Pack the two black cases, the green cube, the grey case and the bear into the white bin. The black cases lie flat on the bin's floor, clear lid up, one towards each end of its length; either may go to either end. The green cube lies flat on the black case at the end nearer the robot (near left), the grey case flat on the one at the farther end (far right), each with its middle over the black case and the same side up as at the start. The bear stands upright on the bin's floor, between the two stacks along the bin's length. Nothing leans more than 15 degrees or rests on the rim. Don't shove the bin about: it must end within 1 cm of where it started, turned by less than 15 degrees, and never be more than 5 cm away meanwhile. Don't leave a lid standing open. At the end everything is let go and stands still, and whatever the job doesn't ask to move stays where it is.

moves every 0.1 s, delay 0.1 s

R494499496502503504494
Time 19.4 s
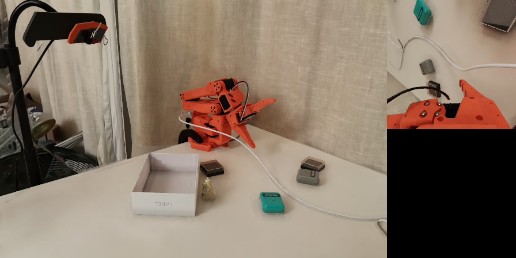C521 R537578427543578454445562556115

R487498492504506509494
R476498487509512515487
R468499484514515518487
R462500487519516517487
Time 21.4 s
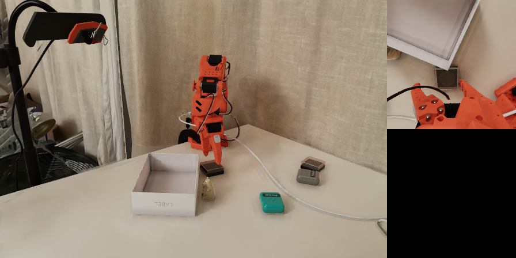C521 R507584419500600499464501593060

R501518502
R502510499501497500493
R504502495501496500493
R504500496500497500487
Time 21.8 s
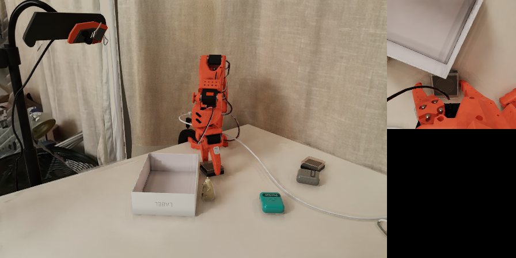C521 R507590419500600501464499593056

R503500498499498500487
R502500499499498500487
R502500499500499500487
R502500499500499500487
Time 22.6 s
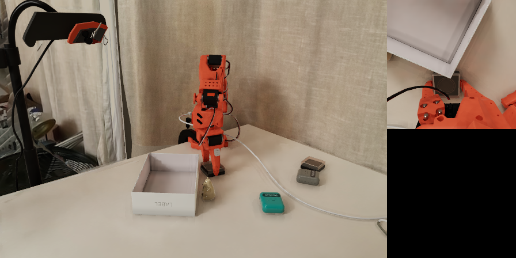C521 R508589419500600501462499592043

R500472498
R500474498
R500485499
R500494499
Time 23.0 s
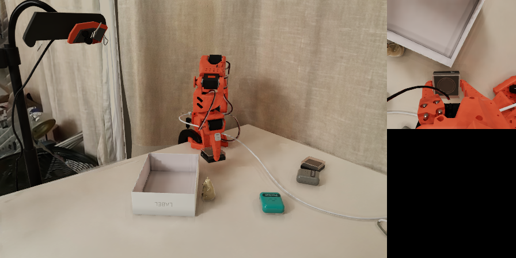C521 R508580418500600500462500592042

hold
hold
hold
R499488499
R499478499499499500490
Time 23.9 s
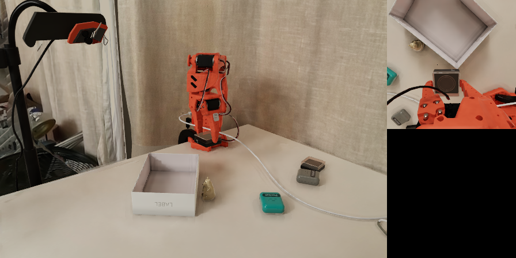C521 R503569414499600494435504576042

R469501487502463502490
R467504489501463502490
R468521492504468500490
R471536493505472498490
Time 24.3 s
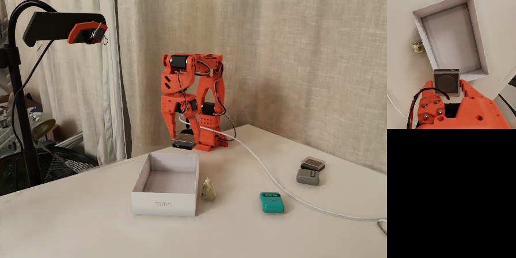C521 R491570408498600496404499528042

R483543498504485498490
R495542502
R500532505
R500520504
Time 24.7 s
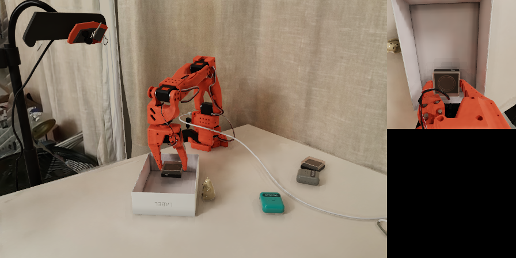C521 R485586407499600499400499509042

R498509502
R499504503
R499503503
R499503503
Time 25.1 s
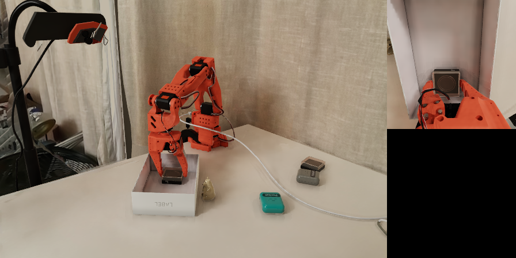C521 R485588407499600499400499509042

R499503503
R499503503
R499503502
R499503502
R499503502
R499502502
R500502502
R500502501
R500502502
hold
R500501501501500499514
R499501501501501499511
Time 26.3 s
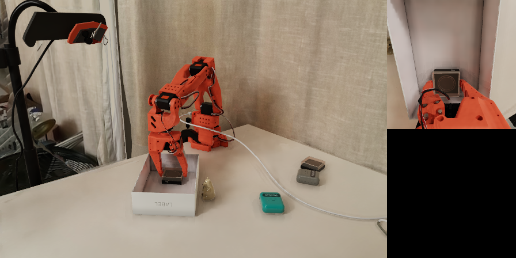C521 R485589407499600499400499510043

R501500500500500500508
R501496497
R501496497
R501497497
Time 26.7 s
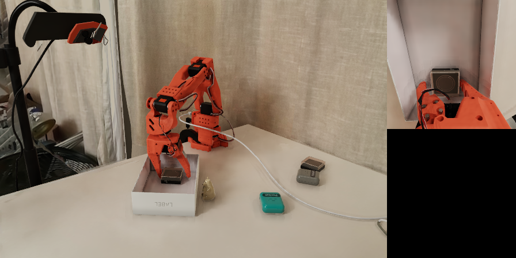C521 R485590408501600501401500511052

R499489497
R496480497498501501500
R507467490497497502500
R519458484497491502500
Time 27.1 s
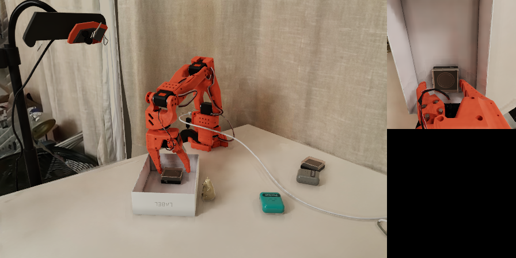C521 R485585408501600501401501510052

R539467476496485502500
R553479472496482501500
R562490479497479500500
R565497485497480500500
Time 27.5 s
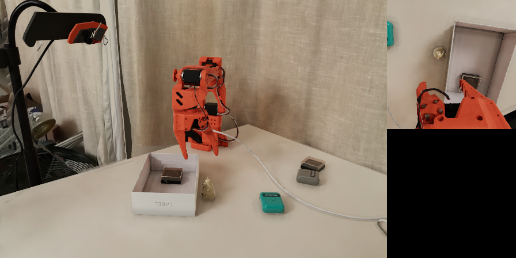C521 R502573398499600496401499488052

R567499494496480499500
R568499500495480499500
R567499511497480498505
R566499516496481497505
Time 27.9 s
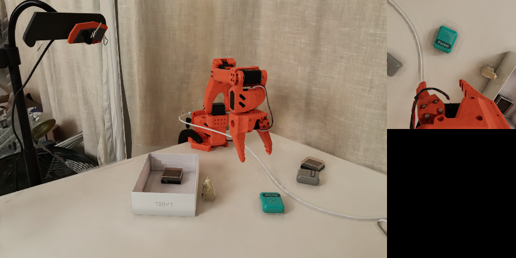C521 R530573398502600494409499460053

R563500525496481497505
R560501531497481496500
R552509536498483497500
R545516538499484497500
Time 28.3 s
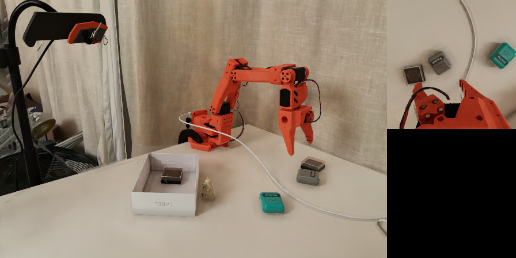C521 R555574409509599491423501436058

R527520528500489499500
R513522515500495499500
R504513506
R502503504
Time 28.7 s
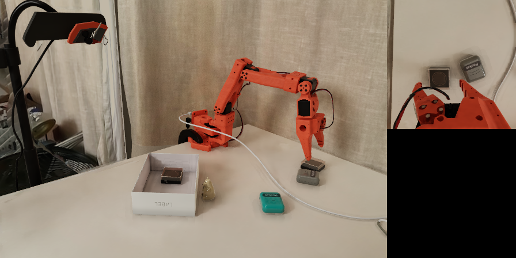C521 R565582417512599492432502427058

R502500502
R502499501
R502499501
R502499502
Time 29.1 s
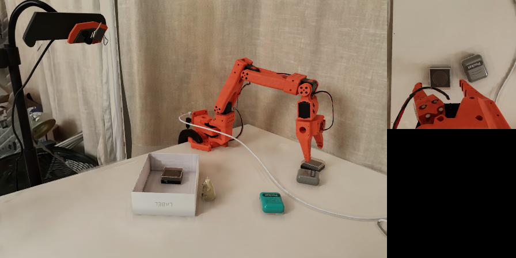C521 R565583418512599492432502427058

R502499501
hold
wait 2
R501507500
R501515500
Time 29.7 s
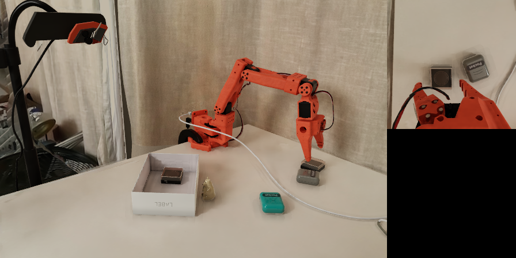C521 R566583418513599491432502427058

R499519502
R498519502
R500510503500498500493
R503503505500497500493
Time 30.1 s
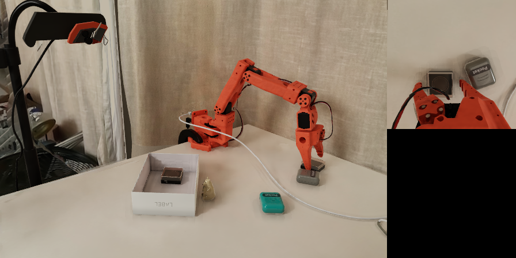C521 R566589418513599491432502427057

R503501504500498500487
R501500501500499500487
R500500500500500501487
R500501500500500501487
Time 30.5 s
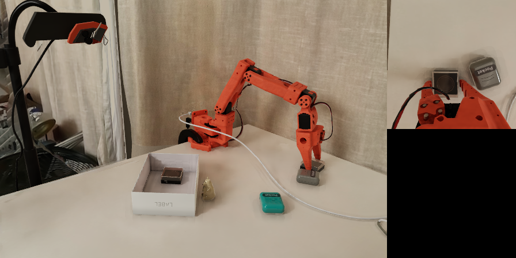C521 R567589419513599491434502425043

R499501500500500501487
R499501501500500501493
R499501500500500501493
R500489499500500500493
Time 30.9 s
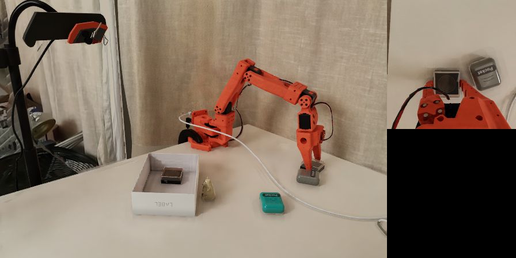C521 R567589419514599491434503425042

R501477499
R501472499
R502471499498500497490
R501483499
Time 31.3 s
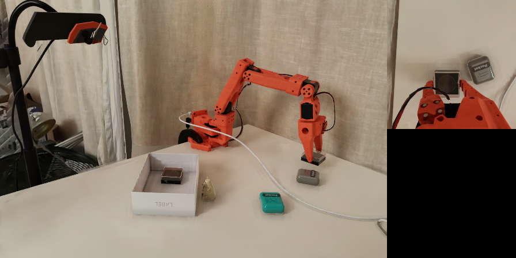C521 R567582420512599492434502425042

R501493499
R500498500
R500498500
R500497500
R500498500
R500498499
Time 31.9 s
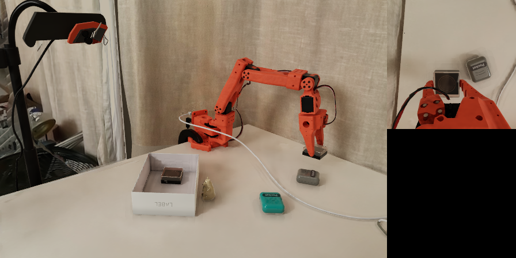C521 R567580419514599491434503425041

hold
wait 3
R500488499
R499477499
R488471478497507496490
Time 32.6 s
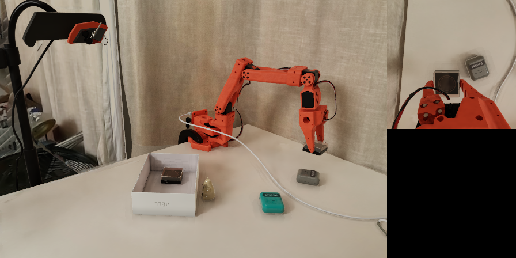C521 R567576419514599491434503425041

R477470458493514493490
R462484447493519496490
R455498446495520499490
R446503450497521501490
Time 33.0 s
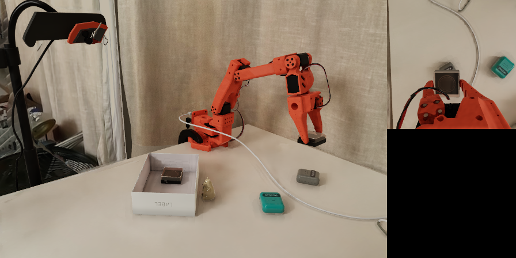C521 R556566403517596480420502440041

R442503456496520501490
R437502463496520501490
R433502469496520502490
R430501477496519503490
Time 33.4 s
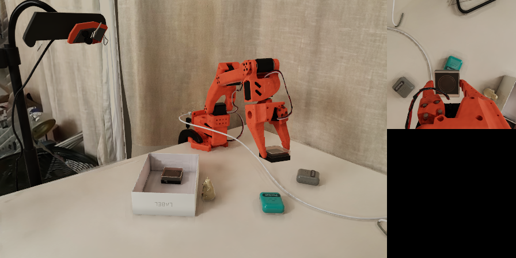C521 R531566386508595471406498467041

R428502484496519503490
R427502492496520503490
R426502499496519504490
R434517506501517503490
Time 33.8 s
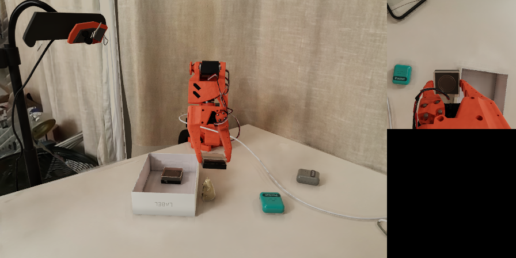C521 R502566381495594465400492495041

R444533511507515501490
R469547509512508497490
R490551503512502496490
R499539502509499496490
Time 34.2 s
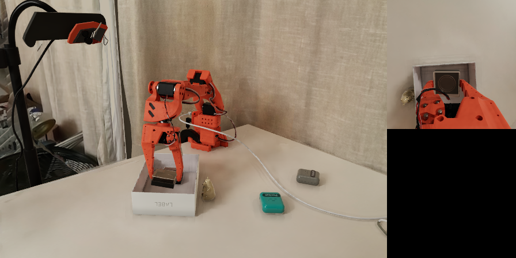C521 R483579383489596474401492511041

R500524502505500498490
R499509500
R499505501
R499503500
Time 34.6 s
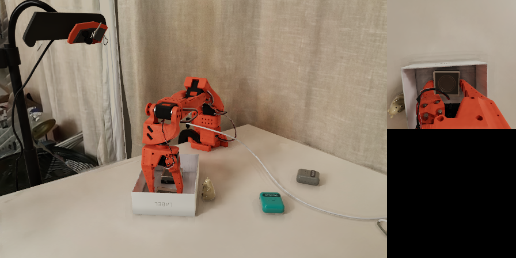C521 R484587383492598480401494510041

R500503501
R500504501
R499503501
hold
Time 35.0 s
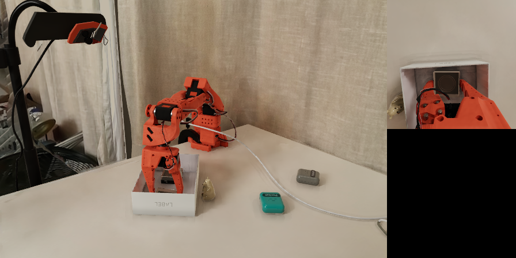C521 R484588383492598481401494510041

hold
R500501500500499500514
R500501500501499500512
R500500500501500500509
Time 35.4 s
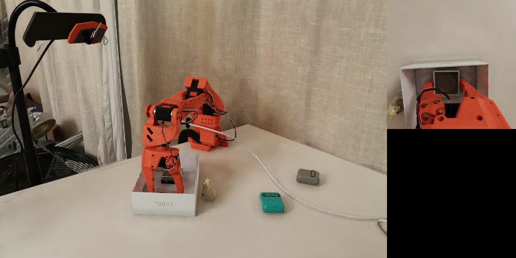C521 R483588383492598480401494510047

hold
hold
hold
hold
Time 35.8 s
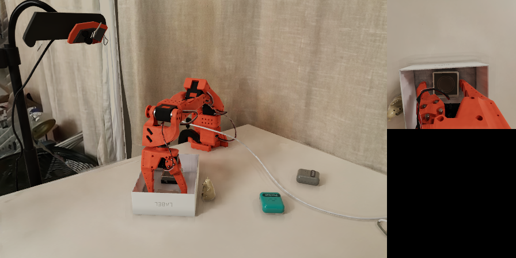C521 R483588383492598480401493510052

R499494500498500501500
R497487499496501502500
R506471496492500502500
R516457493490499502500
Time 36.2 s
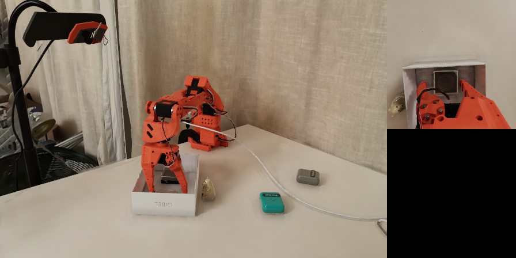C521 R483584383490597477401492510052

R540460488491498499500
R561471484492497495500
R570485489495496493500
R572495495498498491500
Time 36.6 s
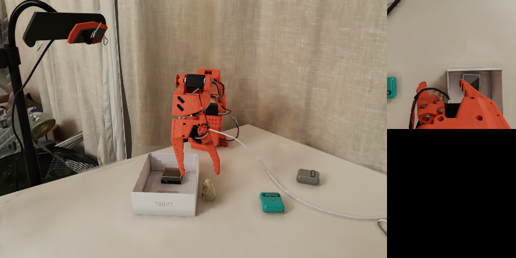C521 R501571378495594466400497507052

R570511504504497492506
R564521509507497494506
R541525508509499497505
R521526505509500500500
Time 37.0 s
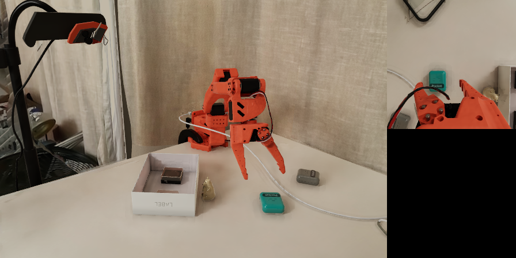C521 R528576380506596472400507504057

R507514501504501500500
R504503500
hold
hold
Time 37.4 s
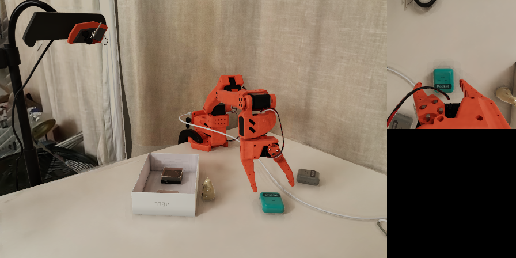C521 R531581381505597478400506504058

hold
hold
R501507500
R501516500
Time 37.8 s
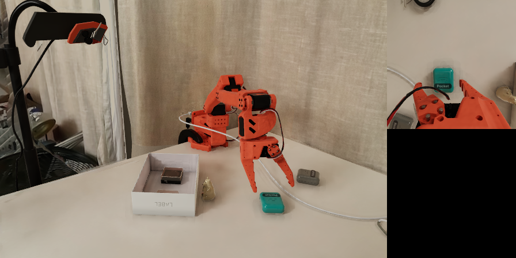C521 R531582381505598479400507505058

R500521501502500501500
R500521501503500501500
R504513501501499500493
R507505501500497500493
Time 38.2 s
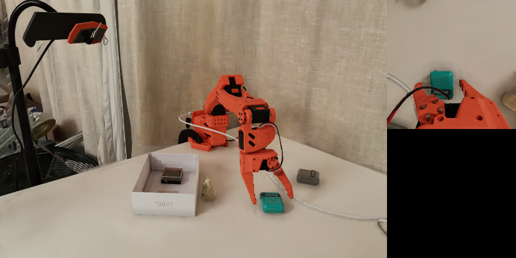C521 R532589381505598480400506505057

R505500499500498500487
R501500499500499500487
R500501500500500500487
R500501501500500500487
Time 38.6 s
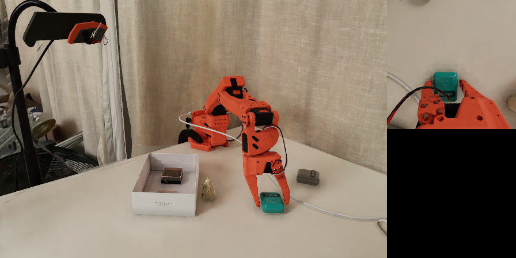C521 R533589380506597478400507503042

R500500500500500500487
R500502501501500500493
R500501500500500500493
R499488500499500500493
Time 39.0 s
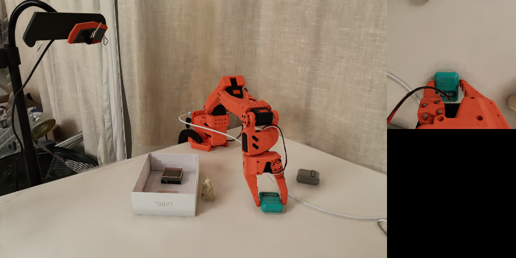C521 R533589381506597479400507503040

R499475499498500499490
R494470498497501499490
R488469496494502499490
R491482498497501500490
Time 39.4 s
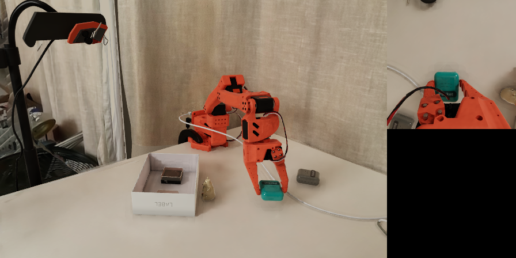C521 R533582381506597478400507503040

R494492498
R498497498
R497499499
R497499499
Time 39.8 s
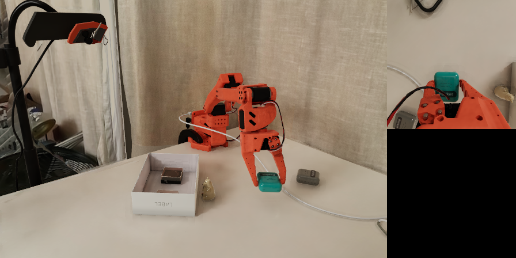C521 R531578381506597476400507504040

R497498499
R497499499
R498499499
hold
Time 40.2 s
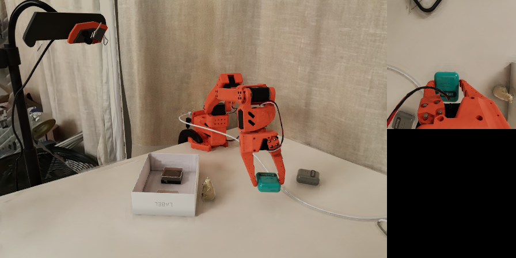C521 R531578381506597476400507504040

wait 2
R491493501500501501490
R482486503
R462483509500503503490
R447483515502504504490
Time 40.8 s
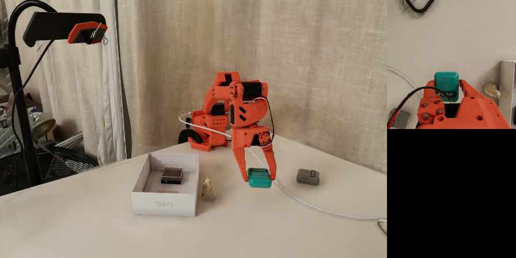C521 R525575382504597477400505505040

R439491525505506504490
R441497530504505504490
R444506539504506504490
R449511543503506503490
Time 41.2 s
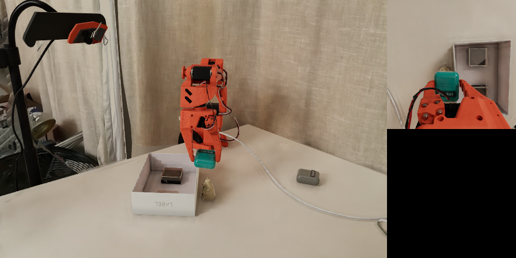C521 R499572393496598483401498512040

R466521536503505502490
R480529526502504501490
R492526515
R498518506
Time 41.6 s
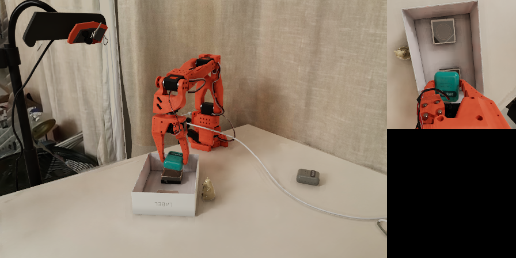C521 R486580406493599487402495518040

R500509501
R500504501
R500502501
R500502501
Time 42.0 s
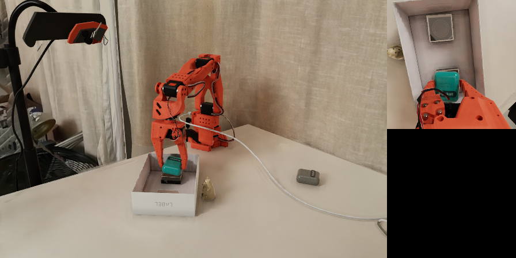C521 R485583406492599485402494518040

R500502501
R501502501
R500501501
R501501501
R501501501501500499514
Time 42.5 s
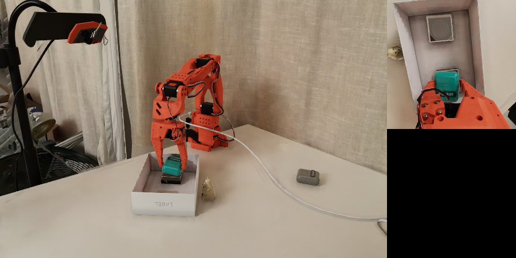C521 R485583406491598485402494518040

R500501501501500499512
R500501500501500500510
hold
hold
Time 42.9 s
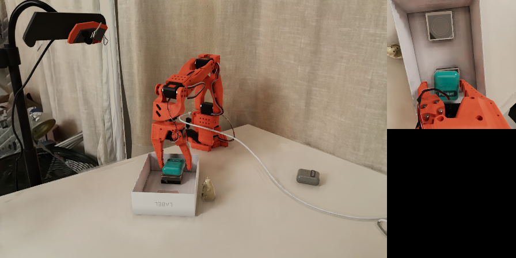C521 R486584407492599487402495518051

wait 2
R499490499
R498481498499500501500
R514477486498489501500
R531475475498478501500
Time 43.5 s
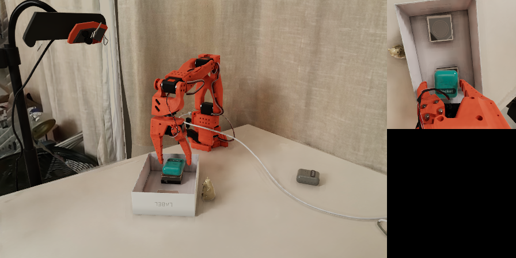C521 R486579406492599487402495517051

R549483471497469501500
R557492471497466501500
R563497478498465501500
R566498485497465501500
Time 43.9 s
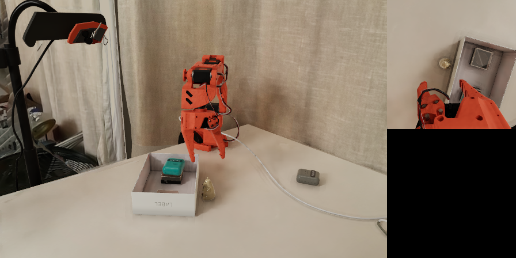C521 R506573394498598480404492475051

R567499494497466500500
R567500500497467500500
R566501509498468500505
R566502515498468500505
